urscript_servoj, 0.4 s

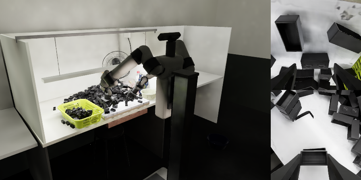R joints -52 31 -81 -82 59 20 1, 473 -25 55, 39 47 -79, 77 -64 1, 41. L joints -42 34 -53 -75 -74 -42 -48, 499 175 30, 21 4 -98, -15 99 1, 58. Camera -848 990 753, 72 -60 -34, -64 -77 0
servoj([-0.9108, 0.5394, -1.4183, -1.4386, 1.0328, 0.3470, 0.0210]) # right
rq_move(138) # right
servoj([-0.7259, 0.5927, -0.9200, -1.3064, -1.2889, -0.7308, -0.8455]) # left
rq_move(92) # left

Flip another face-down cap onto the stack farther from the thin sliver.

servoj([-0.9066, 0.5357, -1.4119, -1.4280, 1.0303, 0.3428, 0.0060]) # right
rq_move(153) # right
servoj([-0.7107, 0.5829, -0.9207, -1.2939, -1.3084, -0.7158, -0.8327]) # left
rq_move(89) # left
